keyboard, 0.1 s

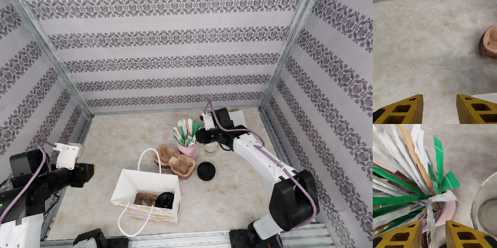R 54 653 464, -49 72 49, 85 27 44, 19. L -359 554 266, 9 71 69, 99 0 -12, 30. Camera 849, -1 77 63, 100 2 0

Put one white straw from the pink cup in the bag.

R> x1
